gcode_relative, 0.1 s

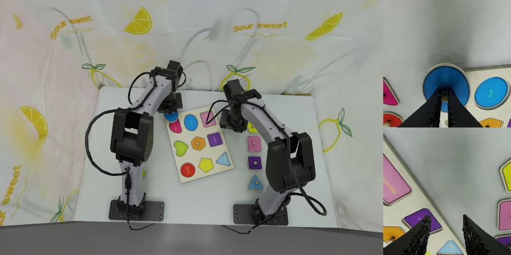R 329 -117 56, 2 2 -100, -22 -98 -3, 41. L 393 130 53, -1 1 -100, 16 -99 -1, 10. Camera -5 42 910, 36 -1 -93, 3 -100 2

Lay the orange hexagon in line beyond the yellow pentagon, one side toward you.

T1 G91 G1 X-4.9 Y13.3 Z0.3 A-0.3 B0.1 C0.7 S41.4
T2 G91 G1 X2.6 Y10.9 Z-0.1 A0.0 B0.1 C0.1 S0.0
